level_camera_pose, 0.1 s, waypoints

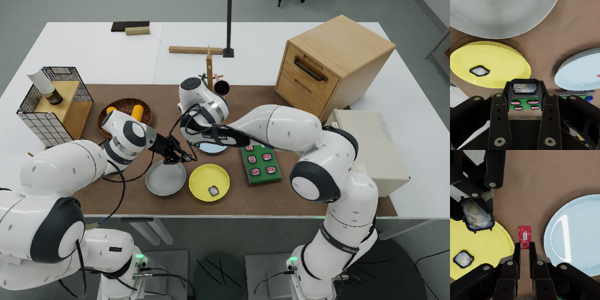R -105 898 598, -1 100 -3, 18 3 98, 13. L -166 918 545, 65 76 2, -3 0 100, 37. Camera 1037, 1 85 53, 100 -2 0
R474725400499600497518503598013 L458730386565576502497500600037

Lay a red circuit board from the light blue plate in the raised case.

R474720395500600500507500600000 L458730386564576502496501600000
